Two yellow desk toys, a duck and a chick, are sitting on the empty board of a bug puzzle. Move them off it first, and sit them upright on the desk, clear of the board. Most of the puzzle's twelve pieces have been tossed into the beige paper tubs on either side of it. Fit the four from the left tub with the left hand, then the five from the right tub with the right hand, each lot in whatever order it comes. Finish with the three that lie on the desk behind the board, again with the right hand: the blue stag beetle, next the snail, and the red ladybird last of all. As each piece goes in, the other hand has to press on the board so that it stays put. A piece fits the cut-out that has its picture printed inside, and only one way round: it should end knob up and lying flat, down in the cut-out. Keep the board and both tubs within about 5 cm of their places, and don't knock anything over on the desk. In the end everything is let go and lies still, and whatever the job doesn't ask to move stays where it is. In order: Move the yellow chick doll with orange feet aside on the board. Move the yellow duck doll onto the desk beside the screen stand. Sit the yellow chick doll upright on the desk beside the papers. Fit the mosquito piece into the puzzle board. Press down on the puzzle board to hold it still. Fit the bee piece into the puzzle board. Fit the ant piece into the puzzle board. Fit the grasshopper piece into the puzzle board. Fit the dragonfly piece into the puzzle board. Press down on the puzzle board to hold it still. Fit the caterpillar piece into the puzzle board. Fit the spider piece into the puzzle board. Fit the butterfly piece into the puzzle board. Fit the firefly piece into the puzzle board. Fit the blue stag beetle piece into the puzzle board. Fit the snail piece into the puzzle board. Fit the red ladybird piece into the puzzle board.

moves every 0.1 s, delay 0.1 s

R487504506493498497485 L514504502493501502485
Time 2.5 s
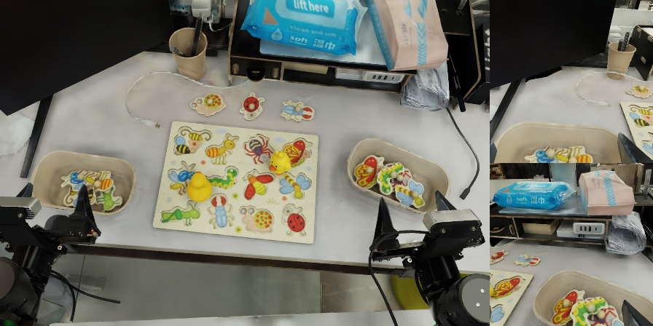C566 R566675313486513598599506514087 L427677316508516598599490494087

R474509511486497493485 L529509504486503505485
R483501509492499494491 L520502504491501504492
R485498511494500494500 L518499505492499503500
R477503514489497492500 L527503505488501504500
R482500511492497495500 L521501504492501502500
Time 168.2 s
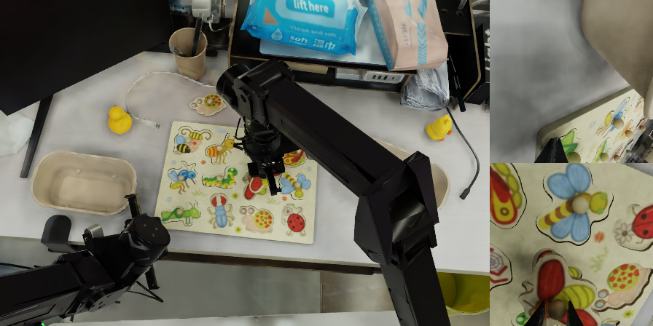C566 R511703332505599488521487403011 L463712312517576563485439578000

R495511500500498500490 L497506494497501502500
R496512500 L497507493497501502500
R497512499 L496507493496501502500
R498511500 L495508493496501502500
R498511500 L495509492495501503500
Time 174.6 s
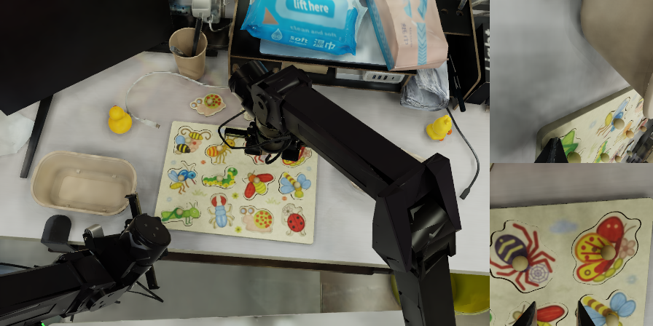C566 R517704345509598516598494483024 L463712312516576563485439578000

R513498538523499500500
R511497536522499501500
R509496532519499501500
R506495527516499501500
R502494518511499500500
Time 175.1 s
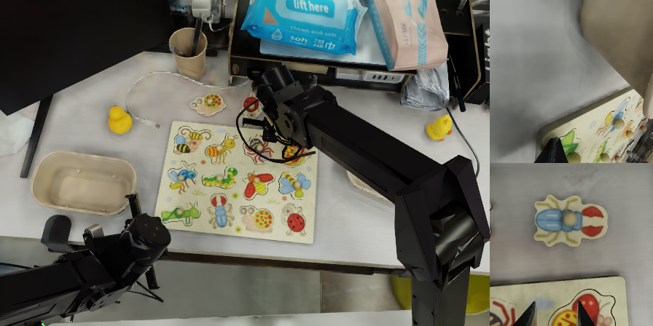C566 R525706358510590543599497483024 L463712312516576563485439578000

R501494516509499500500
R502494515509500501500
R503495515509500501500
R502494514509500501500
R501493513508500500500
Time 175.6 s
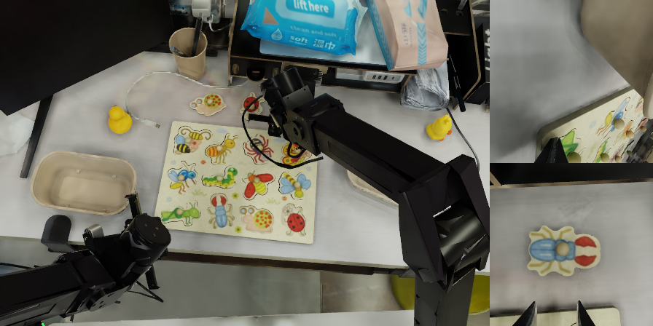C566 R527706363510585552599498484024 L463712312516576563485439578000

R500494512508500500500
R501494512508500501500
R501494511507500501500
R499493509505500501500
R498493507504500501500
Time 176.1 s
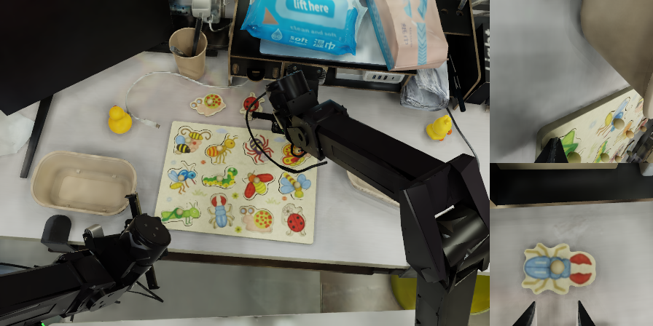C566 R529706366511581558599499484024 L463712312516576563485439578000

R498494505503500501500
R498494505
R498494504
R497494504
R498496504
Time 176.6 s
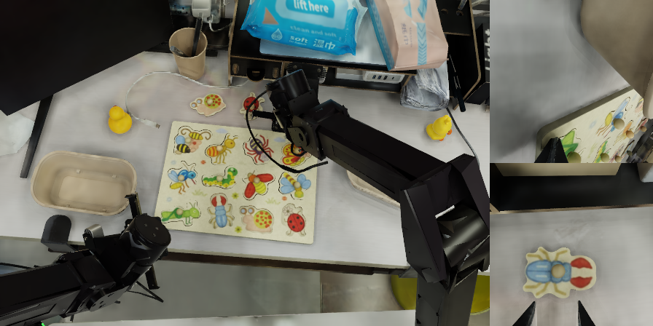C566 R529705367510580559599499484024 L463712312516576563485439578000

R498497502
R499498501
R499499501
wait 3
R501509507
R503518514
R503526515
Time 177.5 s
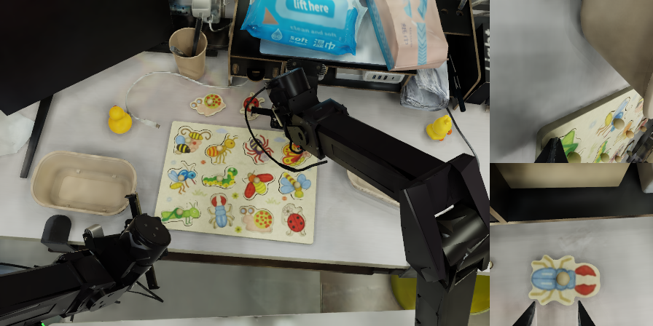C566 R528705369510578561599500484024 L463712312516576563485439578000

R503528511
R500518507
R498509503
R499504501
R499505500
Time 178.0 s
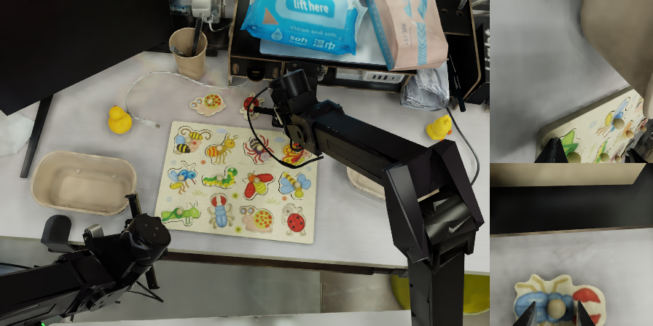C566 R530712373511578562599500483024 L463712312516576563485439578000

R499506499499499501493
R500505499499499501493
R500504498499500500478
R501503498499500500482
R501502498499500500489
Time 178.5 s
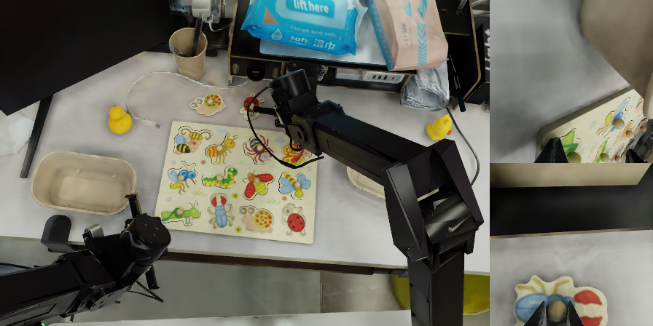C566 R529713374510578562599500484011 L463712312516576563485439578000

R500502498499500500489
R501493498499500500489
R501483499
R503473494
R504464491
R503473494
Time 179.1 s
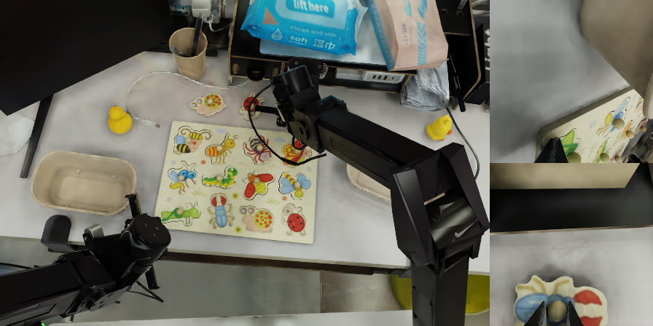C566 R530708372510579560599500484011 L463712312516576563485439578000

R501489497
R501498498
R500497499
R499496500
R499496500
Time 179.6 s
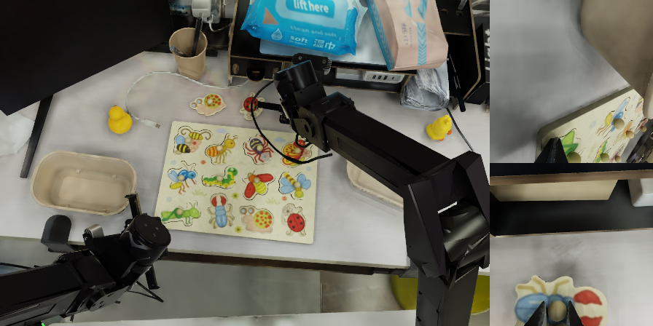C566 R531704370510579560599500484011 L463712312516576563485439578000

R500496501
R500496501
R500497501
R501498501
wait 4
R500499501498482485490
R500500500497464470490
R500501500496452461490
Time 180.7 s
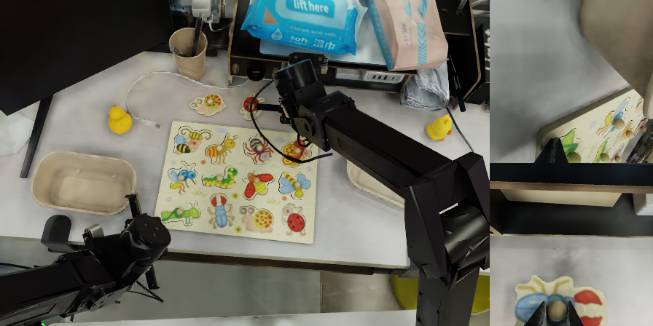C566 R530702371510579561599490497011 L463712312516576563485439578000

R500502499495449459490
R499502499495448459490
R499503499495448459490
R498503499494448459490
R498502499495448459490
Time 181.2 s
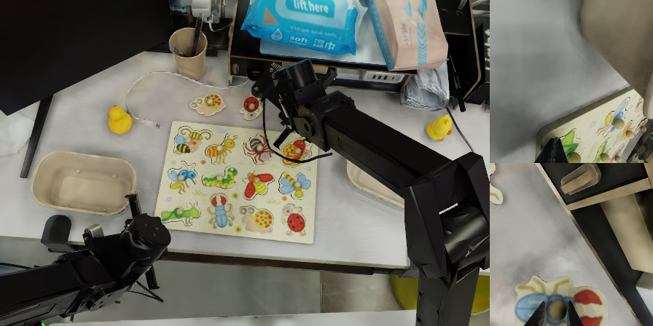C566 R531703370510578561551443564011 L463712312516576563485439578000

R489501486491463477490
R480501474487479494490
R479500474487489503490
R479500472487492506490
R478501468485493507490
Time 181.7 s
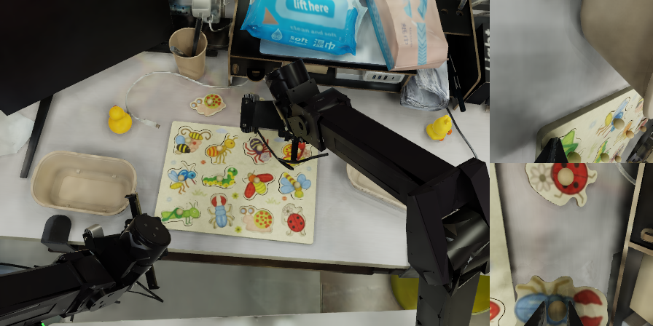C566 R525702363503585553505447585011 L463712312516576563485439578000

R480501471487494507490
R479501471487494508490
R478501468486493509490
R479501471487494508490
R478501470487493508490
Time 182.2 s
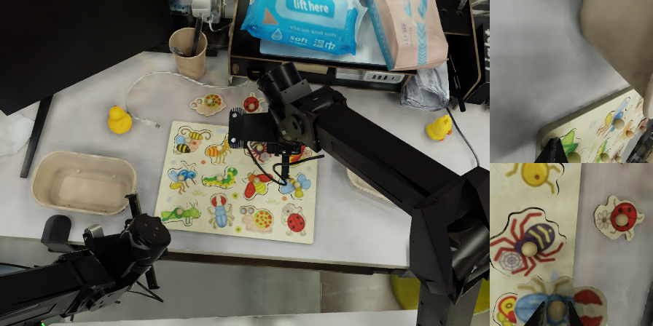C566 R516701351489593536502464593011 L463712312516576563485439578000

R477502467486493509490
R480502470487494508490
R479502470487494509490
R477503467486493510490
R479503470487493509490
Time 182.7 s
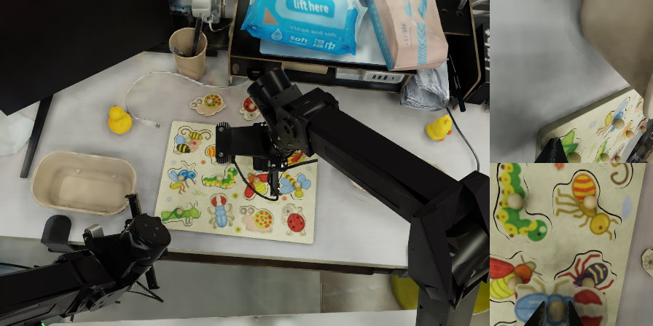C566 R507701339475595518497481598011 L463712312516576563485439578000

R479504468486493510490
R478506465485493510490
R480506468487494509490
R481507470488494509490 L500502498
R483508473488495508490 L499503497499500500500
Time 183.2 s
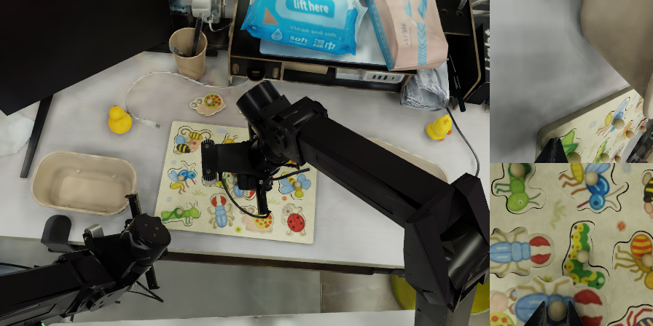C566 R498702327461592500489496599011 L463712312517576563485439578000

R483507474489495508490 L499504496498501501500
R485507477490495507490 L498505496497501502500
R491506485493497505490 L498504496497500501500
R494509489494498504490 L497505495497500501500
R495511491495498503490 L497506494497501502500
